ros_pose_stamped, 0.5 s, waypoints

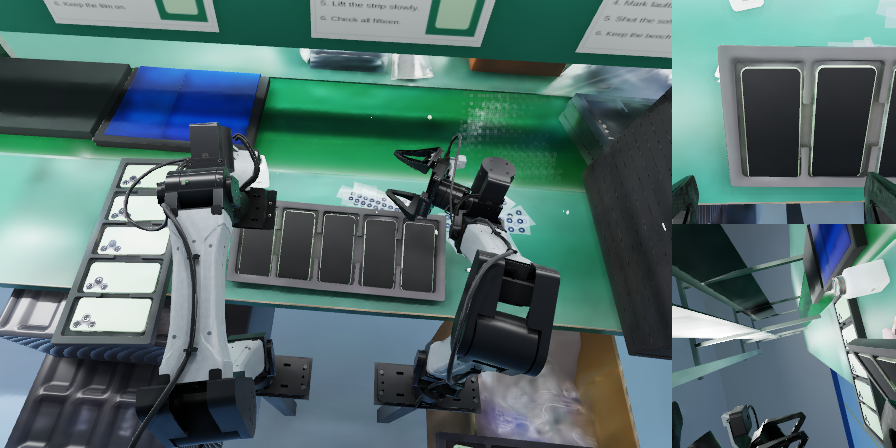R 359 -81 220, 45 89 -6, -22 4 -98, 98. L 243 198 232, 46 0 -89, 0 -100 0, 82. Camera -126 16 832, 51 2 -86, 7 -100 1
right_pose: {position: {x: 0.3591, y: -0.0812, z: 0.2199}, orientation: {x: -0.686, y: 0.242, z: -0.085, w: 0.681}}
right_gripper: {position: 0.0978}
left_pose: {position: {x: 0.2431, y: 0.1982, z: 0.2321}, orientation: {x: 0.972, y: -0.001, z: 0.236, w: 0.000}}
left_gripper: {position: 0.0819}

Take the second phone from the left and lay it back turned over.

finished: true
